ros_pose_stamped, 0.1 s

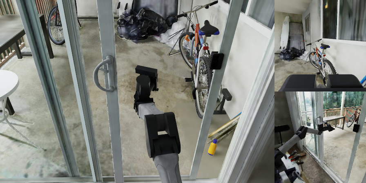R 730 -47 185, 85 -50 19, -51 -86 0, 0. Camera -156 141 723, 82 -9 -57, -11 -99 0
pose: {position: {x: 0.7296, y: -0.0470, z: 0.1849}, orientation: {x: 0.613, y: -0.168, z: 0.745, w: 0.201}}
gripper: {position: 0.0000}

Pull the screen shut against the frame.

pose: {position: {x: 0.7293, y: -0.0965, z: 0.1785}, orientation: {x: 0.613, y: -0.171, z: 0.742, w: 0.210}}
